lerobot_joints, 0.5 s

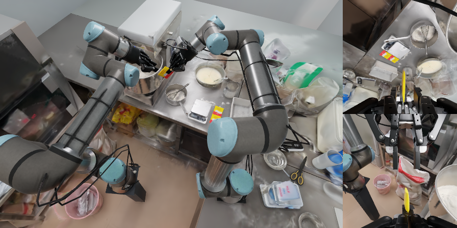R joints 98 -81 73 -70 -47 73, 464 79 1217, -24 65 -72, 94 35 -1, 3. L joints 71 -107 101 -116 -123 41, 439 145 1263, 25 -66 -71, 93 36 -1, 31. Camera -196 20 1873, 52 3 -85, 8 -100 1
{"right_j1.pos": 98.0, "right_j2.pos": -80.9, "right_j3.pos": 72.8, "right_j4.pos": -70.0, "right_j5.pos": -47.1, "right_j6.pos": 73.3, "right_grip.pos": 3, "left_j1.pos": 71.2, "left_j2.pos": -107.3, "left_j3.pos": 101.5, "left_j4.pos": -115.9, "left_j5.pos": -122.8, "left_j6.pos": 40.6, "left_grip.pos": 36}

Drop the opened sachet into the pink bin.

{"right_j1.pos": 97.8, "right_j2.pos": -81.3, "right_j3.pos": 72.6, "right_j4.pos": -69.1, "right_j5.pos": -46.1, "right_j6.pos": 73.1, "right_grip.pos": 0, "left_j1.pos": 70.6, "left_j2.pos": -106.7, "left_j3.pos": 100.8, "left_j4.pos": -116.2, "left_j5.pos": -123.3, "left_j6.pos": 40.9, "left_grip.pos": 36}
